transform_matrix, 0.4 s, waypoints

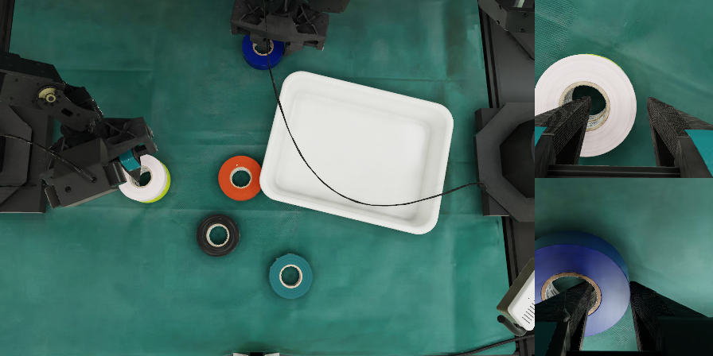R 204 -34 14, -1 0 -100, -17 -99 0, 24. L -46 209 56, -41 -16 -90, -38 93 0, 37. Camera -137 3 676, 16 -3 -99, 1 -100 3
right matrix: 0.985 -0.170 -0.006 0.204 -0.170 -0.985 -0.003 -0.034 -0.005 0.004 -1.000 0.014; gripper: 0.024
left matrix: -0.832 -0.378 -0.407 -0.046 -0.341 0.926 -0.163 0.209 0.438 0.003 -0.899 0.056; gripper: 0.037

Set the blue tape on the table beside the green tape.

right matrix: 0.986 -0.167 -0.015 0.205 -0.167 -0.986 -0.010 -0.028 -0.013 0.012 -1.000 0.080; gripper: 0.010
left matrix: -0.861 -0.343 -0.374 -0.041 -0.306 0.939 -0.158 0.195 0.406 -0.022 -0.914 0.069; gripper: 0.043
